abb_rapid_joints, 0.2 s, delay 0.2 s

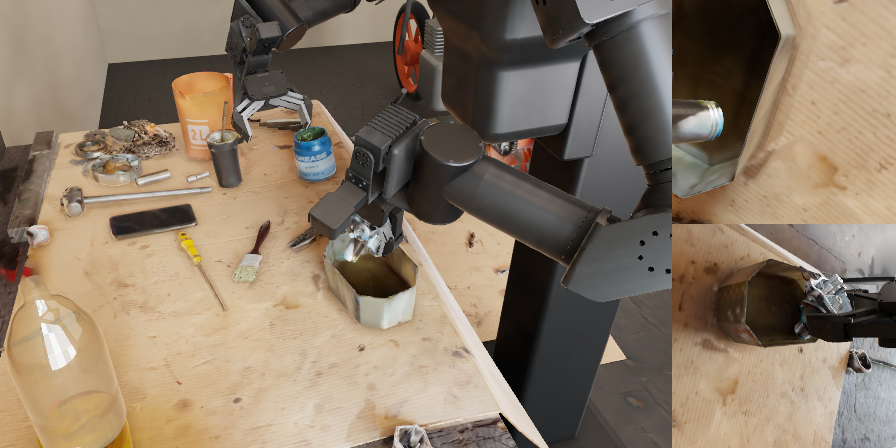R joints 0 -60 22 -117 -15 10 70, 294 -164 210, -17 75 -64, 98 22 0, 107. L joints 13 36 -34 -136 120 3 87, 209 70 143, 3 -32 -95, 61 -75 27, 76. Camera 440 823 701, -20 -80 -56, -97 25 -1
T_ROB_R: MoveAbsJ [0.3,-60.2,21.8,-117.2,-15.3,9.7,70.0], vmax, fine, tool0;
T_ROB_R: g_MoveTo 106.6;
T_ROB_L: MoveAbsJ [13.0,35.8,-34.3,-136.3,120.3,3.1,87.1], vmax, fine, tool0;
T_ROB_L: g_MoveTo 76.1;

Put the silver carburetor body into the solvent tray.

T_ROB_R: MoveAbsJ [0.0,-60.3,21.9,-117.4,-15.4,9.7,70.2], vmax, fine, tool0;
T_ROB_L: MoveAbsJ [11.4,38.4,-37.3,-137.5,120.9,-0.1,85.9], vmax, fine, tool0;
T_ROB_L: g_MoveTo 35.0;
